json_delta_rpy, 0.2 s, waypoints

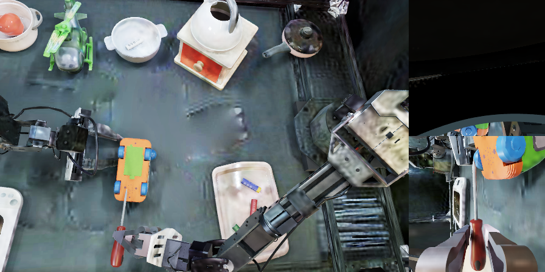R -222 50 70, 22 89 -40, 0 -41 -91, 16. L -37 62 15, -5 -92 -40, 98 -11 14, 39. Camera -253 3 713, 33 -18 -92, -7 -98 17

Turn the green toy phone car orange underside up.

{"right": {"grip": 0.00}, "left": {"position": {"x": 1.7, "y": -2.2, "z": -0.7}, "rotation": {"roll": 0.5, "pitch": -0.9, "yaw": -0.1}, "grip": 0.65}}
